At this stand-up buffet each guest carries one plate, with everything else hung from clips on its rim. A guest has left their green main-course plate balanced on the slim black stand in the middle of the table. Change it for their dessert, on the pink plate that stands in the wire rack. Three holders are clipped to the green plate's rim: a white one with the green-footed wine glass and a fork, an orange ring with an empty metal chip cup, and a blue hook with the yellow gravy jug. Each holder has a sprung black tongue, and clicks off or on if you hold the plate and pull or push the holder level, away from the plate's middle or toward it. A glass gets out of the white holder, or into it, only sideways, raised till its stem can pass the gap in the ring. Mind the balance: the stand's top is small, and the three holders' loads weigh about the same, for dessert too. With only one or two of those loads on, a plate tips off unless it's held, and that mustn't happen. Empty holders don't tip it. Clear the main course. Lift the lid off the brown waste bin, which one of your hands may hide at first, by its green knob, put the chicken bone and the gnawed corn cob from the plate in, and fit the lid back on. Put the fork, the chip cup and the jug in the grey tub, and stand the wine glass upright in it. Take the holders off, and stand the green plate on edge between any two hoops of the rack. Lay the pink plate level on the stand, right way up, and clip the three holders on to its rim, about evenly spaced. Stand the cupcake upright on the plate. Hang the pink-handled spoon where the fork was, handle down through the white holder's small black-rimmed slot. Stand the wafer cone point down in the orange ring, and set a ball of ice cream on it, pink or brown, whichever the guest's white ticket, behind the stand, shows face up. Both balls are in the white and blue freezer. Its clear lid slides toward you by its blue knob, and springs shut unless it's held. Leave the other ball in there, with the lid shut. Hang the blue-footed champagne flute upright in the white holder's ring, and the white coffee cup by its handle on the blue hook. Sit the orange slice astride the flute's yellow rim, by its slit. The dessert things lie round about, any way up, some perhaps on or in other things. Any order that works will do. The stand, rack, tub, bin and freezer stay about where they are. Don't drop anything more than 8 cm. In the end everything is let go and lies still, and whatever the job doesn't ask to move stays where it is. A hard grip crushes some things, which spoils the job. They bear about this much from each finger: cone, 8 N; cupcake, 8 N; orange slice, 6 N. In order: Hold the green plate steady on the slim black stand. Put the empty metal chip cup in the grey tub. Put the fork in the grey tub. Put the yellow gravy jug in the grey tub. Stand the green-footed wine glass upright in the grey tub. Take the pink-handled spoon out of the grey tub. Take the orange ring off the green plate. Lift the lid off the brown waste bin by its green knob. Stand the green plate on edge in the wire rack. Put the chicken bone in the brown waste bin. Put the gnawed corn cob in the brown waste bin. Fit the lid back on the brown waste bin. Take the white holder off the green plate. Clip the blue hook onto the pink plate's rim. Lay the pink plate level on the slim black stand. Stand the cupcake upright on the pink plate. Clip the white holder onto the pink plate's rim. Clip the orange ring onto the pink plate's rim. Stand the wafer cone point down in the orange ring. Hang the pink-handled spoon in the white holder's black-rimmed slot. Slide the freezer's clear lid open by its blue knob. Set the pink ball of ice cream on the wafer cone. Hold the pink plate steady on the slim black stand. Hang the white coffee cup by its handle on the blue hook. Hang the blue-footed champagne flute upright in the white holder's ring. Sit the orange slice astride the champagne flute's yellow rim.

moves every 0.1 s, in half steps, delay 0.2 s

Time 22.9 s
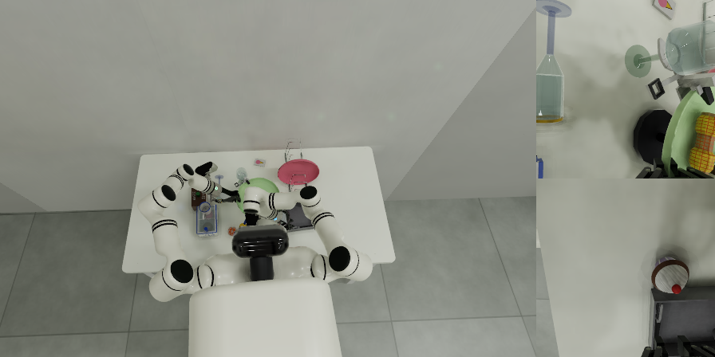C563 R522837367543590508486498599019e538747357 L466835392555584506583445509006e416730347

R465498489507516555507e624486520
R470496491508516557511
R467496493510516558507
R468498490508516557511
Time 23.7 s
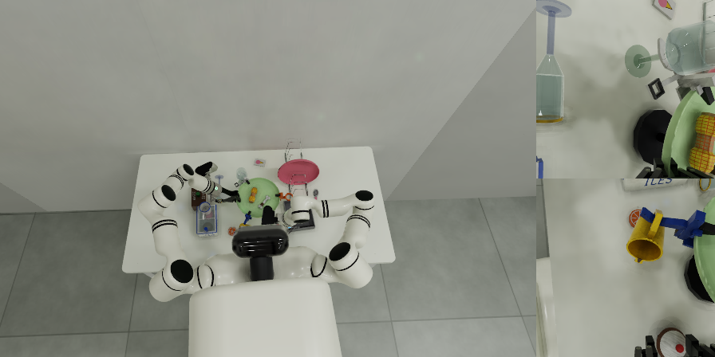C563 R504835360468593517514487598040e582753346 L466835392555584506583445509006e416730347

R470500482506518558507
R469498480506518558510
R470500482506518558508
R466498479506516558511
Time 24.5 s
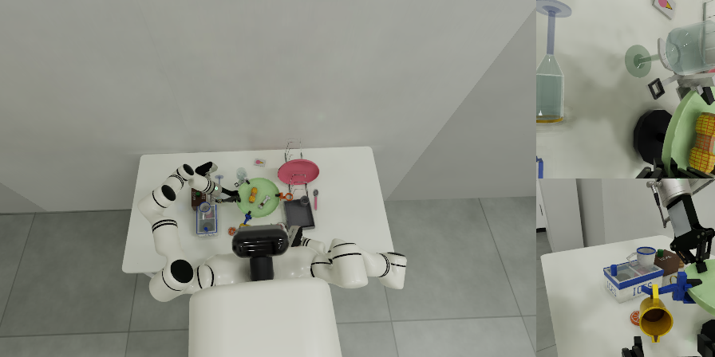C563 R491834354417543537541499591064e600768306 L466835392555584506583445509006e416730347

hold
hold
hold
R479512511501502497500
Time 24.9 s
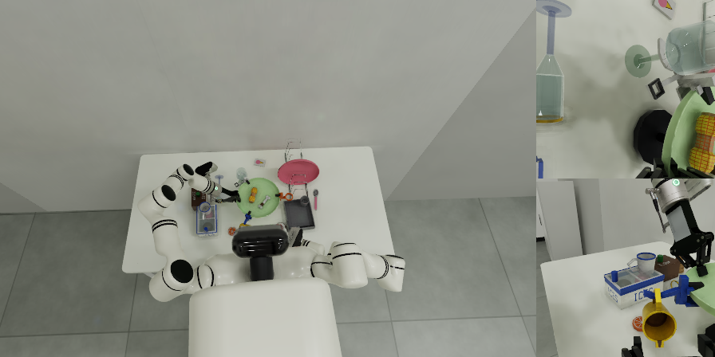C563 R490834354417542537541499591064e598770305 L466835392555584506583445509006e416730347

R457524521499504494500
R445524520
R449520518500502500500
R457518518
R458516515
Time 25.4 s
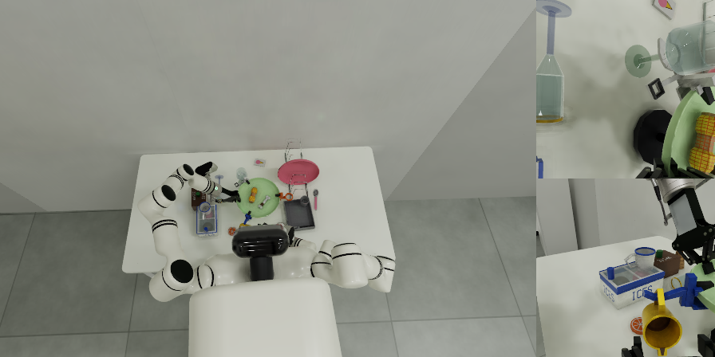C563 R482839358419544539543498590064e591776305 L466835392555584506583445509006e416730347

R467512515
R472510511
R485504506
R494500501
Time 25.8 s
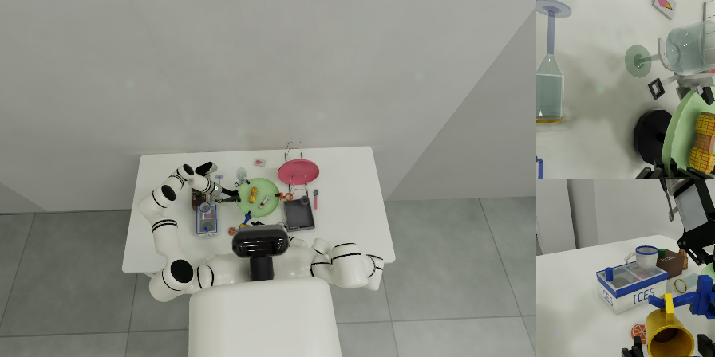C563 R475842361420544540543498590064e585779307 L466835392555584506583445509006e416730347

R498500501500500500460
R498500501500500500460
R500500500500500500460
R500500500500500500460
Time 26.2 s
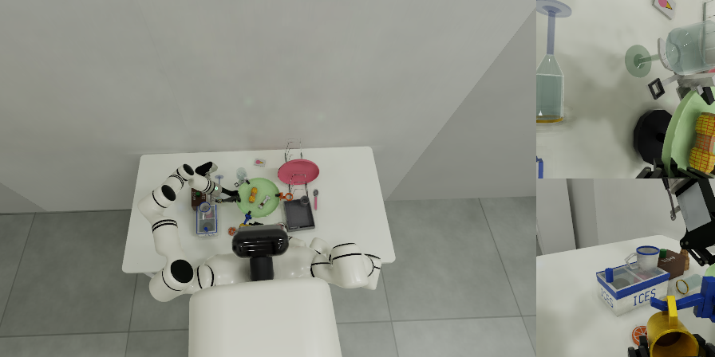C563 R475842361419544540543498590050e584780308 L466835392555584506583445509006e416730347

R501500502500500500460
R500500500500500500460
hold
hold
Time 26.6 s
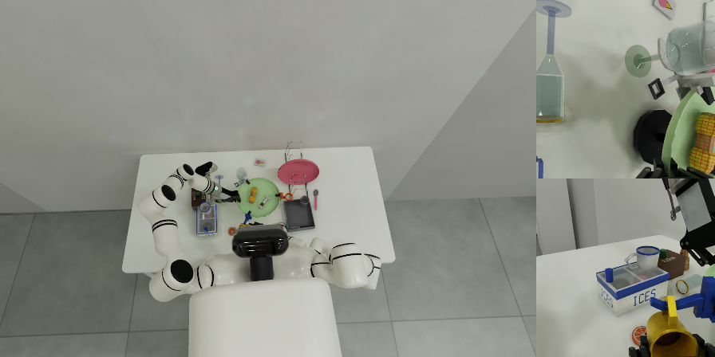C563 R475842361419544539543498590050e584780307 L466835392555584506583445509006e416730347

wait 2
R499492498
R499482498
R496482493
R495492487
R489496474
R481492465
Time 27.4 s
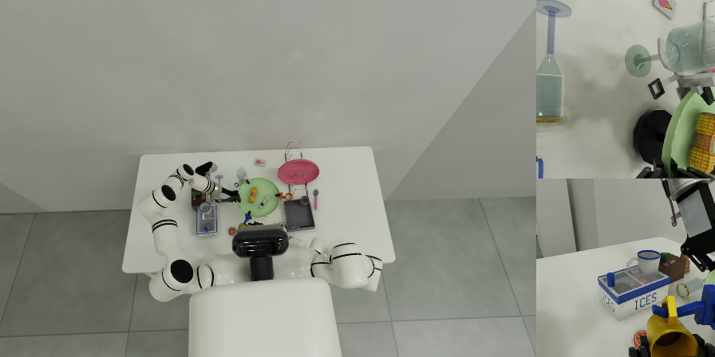C563 R474840360420544540543498590050e584780305 L466835392555584506583445509006e416730347

R487494466496498497490
R497496472495496496490
R507494478496492493490
R516498475494490489490
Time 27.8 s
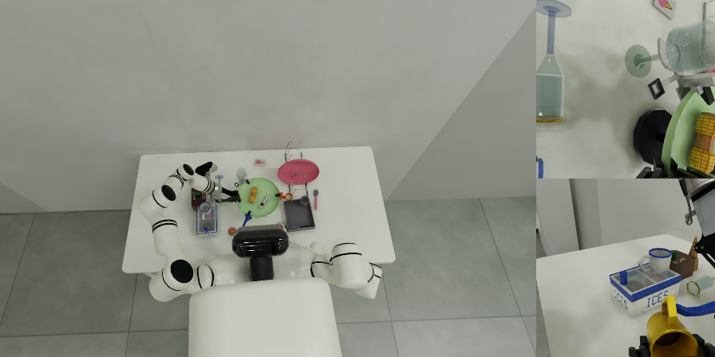C563 R472839354420546538542499591050e585780302 L466835392555584506583445509006e416730347

R545492465484482474490e540472533
R570490452477474460490e550456569
R587488472475482457490
R599496499480490454490
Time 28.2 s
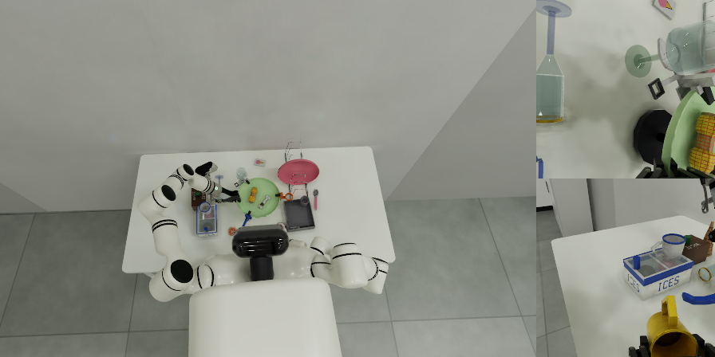C563 R480837346425563522531504595050e590775309 L466835392555584506583445509006e416730347

R601496528483498455490
R602498543485504454490
R601496555487508455490
R598494557488510456490
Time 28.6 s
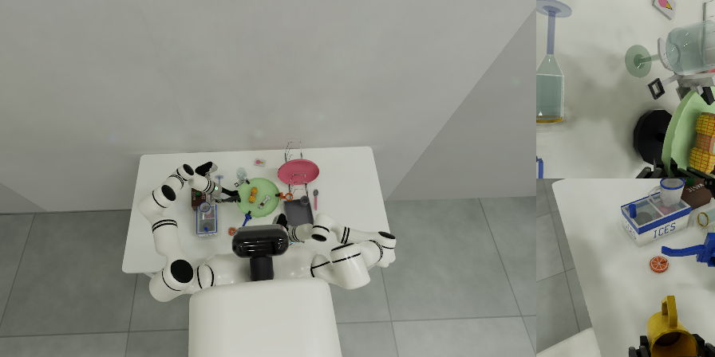C563 R501837350450586510533508594049e593765328 L466835392555584506583445509006e416730347

R597496564488514456490
R595496565486516457490
R589498570485522458490e457442568
R585500575485526458490e445450563
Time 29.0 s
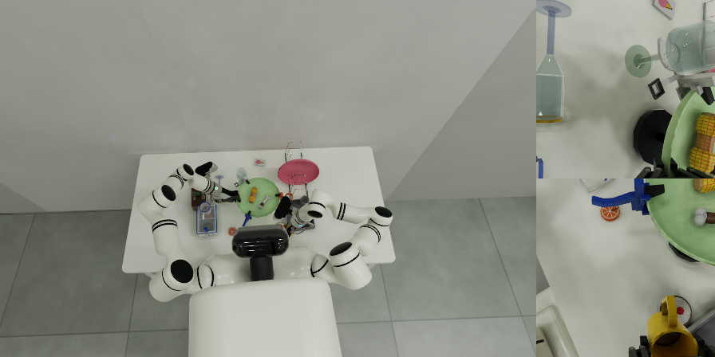C563 R522837362481598503544506589049e588754344 L466835392555584506583445509006e416730347

R573504579485532463490
R561508572482536466490
R532508544487524480490
R508508519494510492490
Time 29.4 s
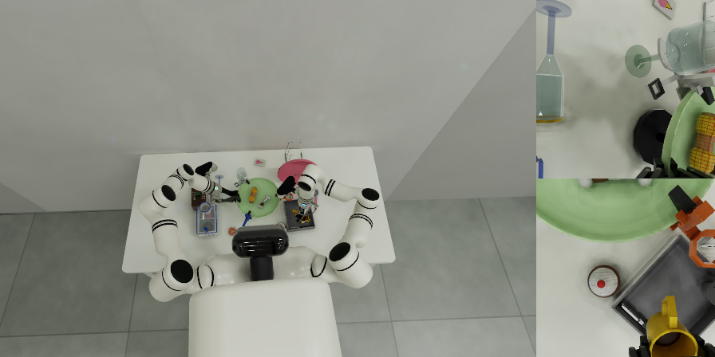C563 R539838379508599492566501575049e577747354 L466835392555584506583445509006e416730347

R503514505495504496490
R505516504
R501524502
R501532502
